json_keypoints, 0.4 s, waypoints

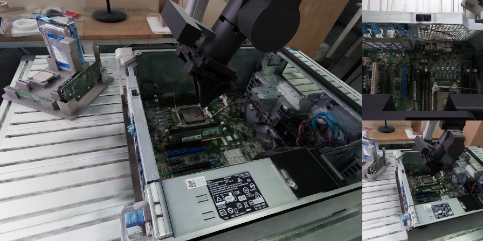R 395 130 143, 22 -36 -91, -84 -55 1, 23. Camera 723 143 398, -69 -11 -71, -27 96 11
{"arm": {"points": [368.6, 172.8, 251.4, 413.2, 141.5, 142.4, 377.5, 118.0, 142.9]}}

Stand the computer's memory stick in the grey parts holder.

{"arm": {"points": [375.4, 181.8, 190.2, 421.5, 150.3, 81.9, 385.3, 127.4, 81.6]}}
